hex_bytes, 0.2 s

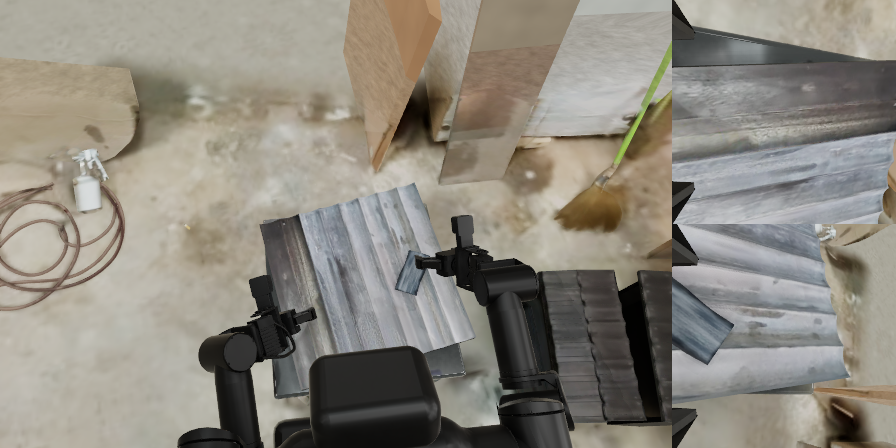R 236 1275 446, -39 79 48, 92 28 27, 107. L -131 1278 280, 21 89 40, 94 -30 18, 107. Camera 1376, -2 92 39, 100 2 0

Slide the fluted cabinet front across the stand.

7F589491486376183E0006168148AB7E965C73E000
